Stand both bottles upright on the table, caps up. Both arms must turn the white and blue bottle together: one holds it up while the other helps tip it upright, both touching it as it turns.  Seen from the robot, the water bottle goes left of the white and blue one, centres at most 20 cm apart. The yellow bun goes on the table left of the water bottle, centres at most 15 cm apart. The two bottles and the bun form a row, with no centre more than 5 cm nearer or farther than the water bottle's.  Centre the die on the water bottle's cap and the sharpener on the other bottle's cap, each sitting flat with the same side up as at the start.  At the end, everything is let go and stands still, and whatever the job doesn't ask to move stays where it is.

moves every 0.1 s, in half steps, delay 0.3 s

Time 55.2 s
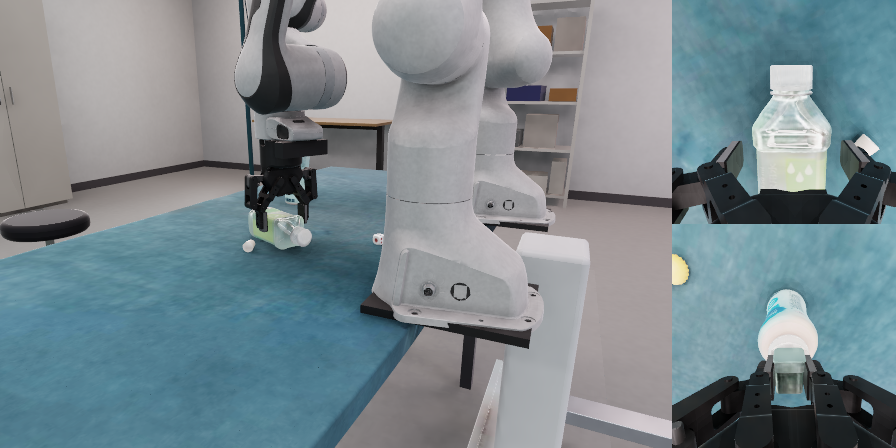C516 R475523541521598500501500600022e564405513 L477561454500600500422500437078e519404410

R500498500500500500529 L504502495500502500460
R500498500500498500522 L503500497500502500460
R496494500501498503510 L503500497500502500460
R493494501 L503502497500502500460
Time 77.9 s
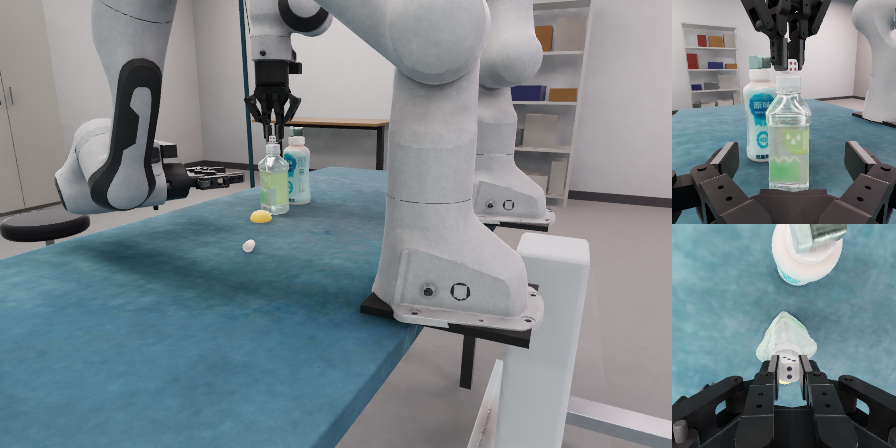C516 R465525516500600500597500475016e568404510 L446542500578500562562500422085e459452416

hold
hold
hold
hold
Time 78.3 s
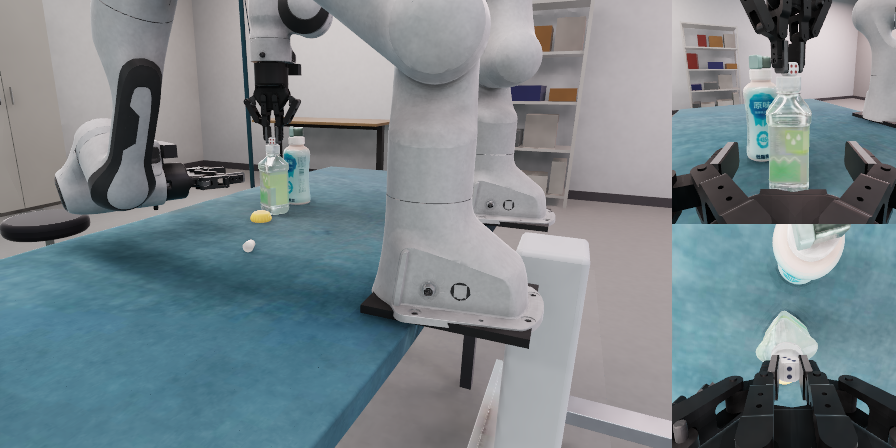C516 R465525516500600500597500476016e568404510 L446542500578500562562500422085e459452416

R497500501500500500526
R497500501500500500526
R497500501500500500526
R497500501500500500518
R497498501500500500507
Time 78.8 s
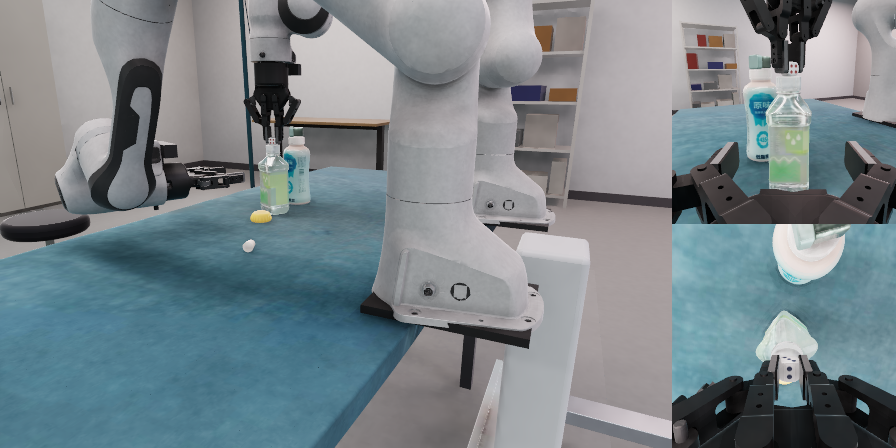C516 R465526516500600500597500476020e568404510 L446543500578500562562500422085e459452416

R498496499
hold
hold
hold
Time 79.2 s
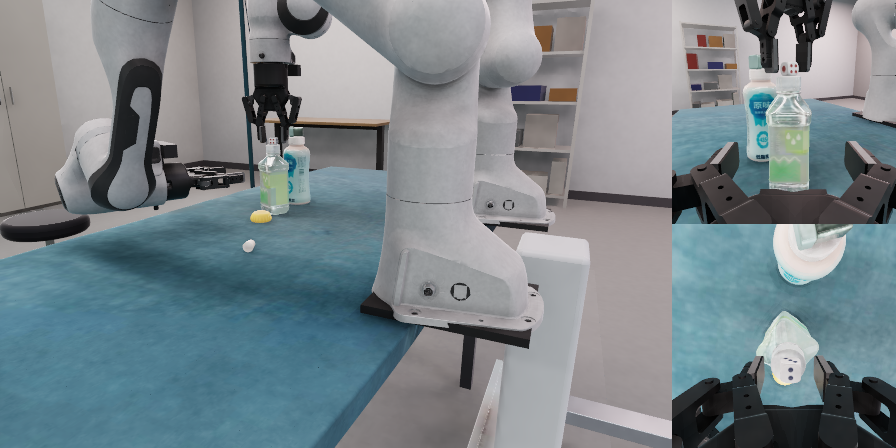C516 R465526516501600500597500476042e567404510 L446543500578500562562500422085e459452416

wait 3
R503482499
R503466499
R503438499
R505416498
R509408500
R511410500
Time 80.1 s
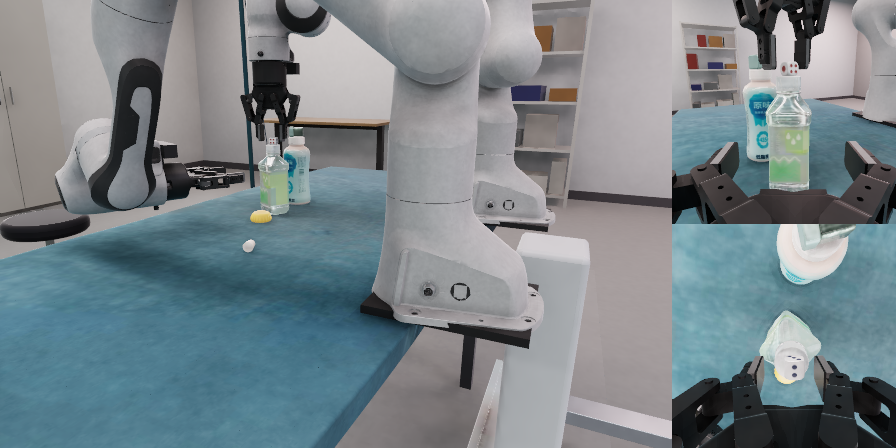C516 R464524516501600500597500476042e568404510 L446543500578500562562500422085e459452416

R513438501
R514464504
R514486504
R513496506
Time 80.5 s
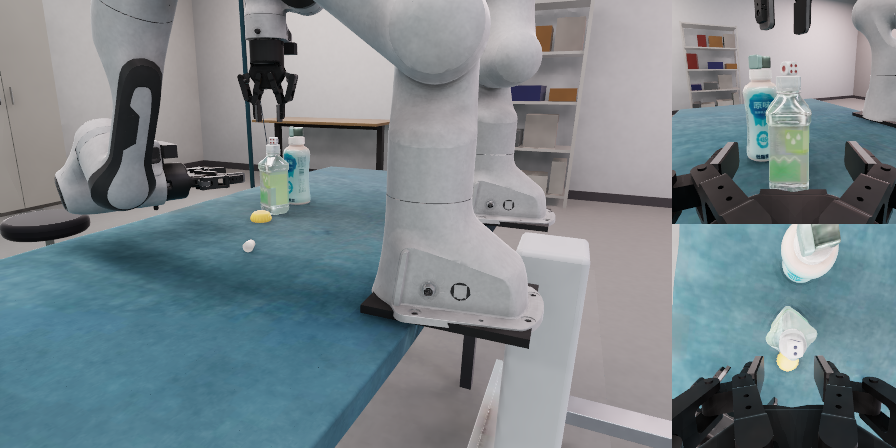C516 R463513516500600500597500476042e572403510 L446543500578500562562500422085e459452416

R511498505
R511498505
R509498504
R509498504
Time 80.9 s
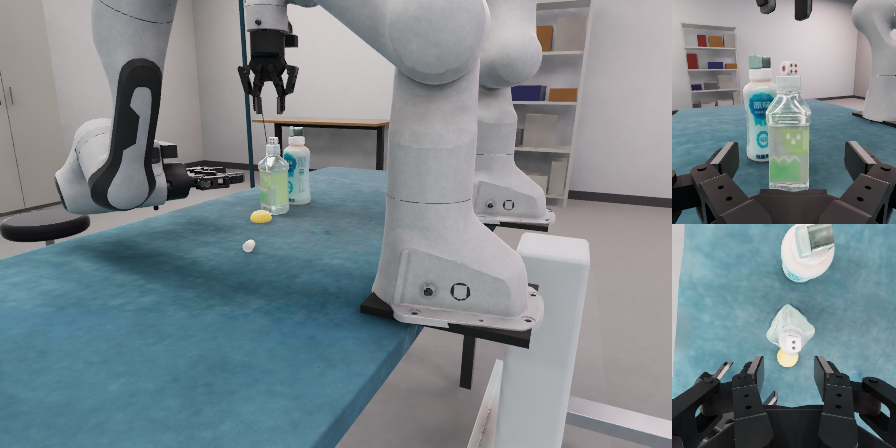C516 R463510515500600499597500476042e575402510 L446543500578500562562500422085e459452416

R507498503
R505496504
R505498504
R505498504
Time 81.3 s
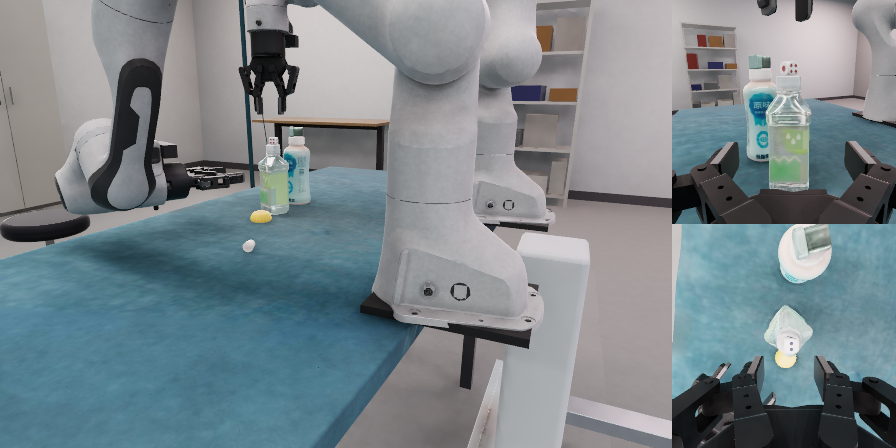C516 R464510516501600499597499476042e575402510 L446543500578500562562500422085e459452416

R504500502
hold
hold
hold
hold
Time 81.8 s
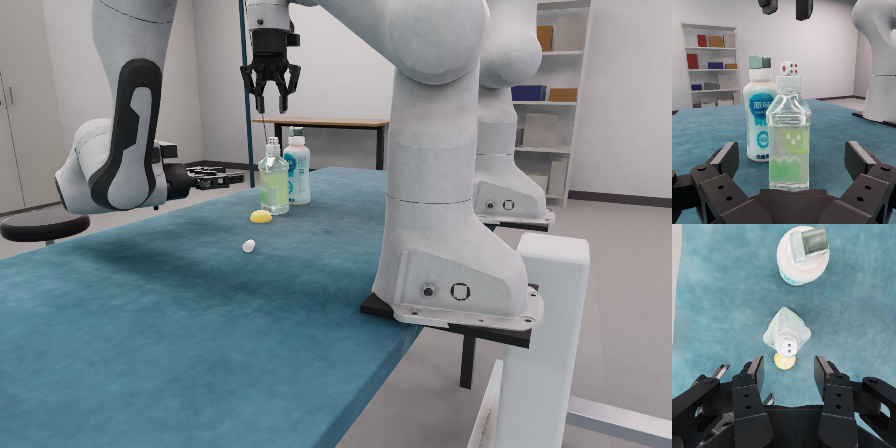C516 R465510516501600500597499476042e576402510 L446543500578500562562500422085e459452416

hold
hold
hold
hold
